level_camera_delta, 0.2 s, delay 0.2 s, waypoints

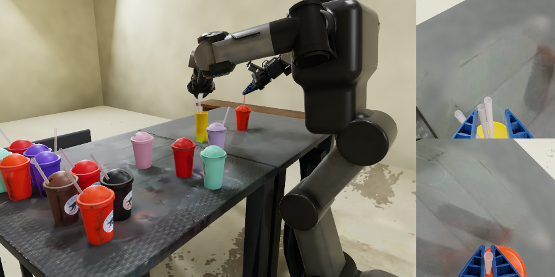R 193 239 1550, -72 66 22, -8 -39 92, 6. L -36 241 1418, -11 60 79, 98 -6 18, 24. Camera 459, 0 30 95, 100 -1 0

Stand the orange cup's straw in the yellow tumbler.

R497409468502499502494 L500442489501501501505
